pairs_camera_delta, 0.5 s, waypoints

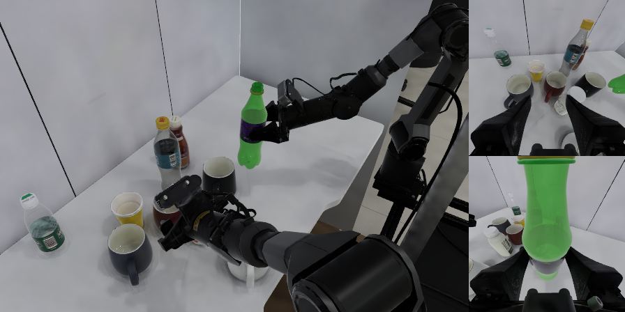R 51 -72 917, -93 24 29, 6 -67 74, 62. L -108 118 739, -50 -1 87, 74 -52 42, 62. Camera 754, 0 -74 -67

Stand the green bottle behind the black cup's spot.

R: position x=-37 y=+4 z=+64 rotation rx=-0.4 ry=+5.8 rz=+2.6 grip=-10 | L: position x=-65 y=+11 z=+10 rotation rx=-13.0 ry=+8.7 rz=-14.0 grip=-20
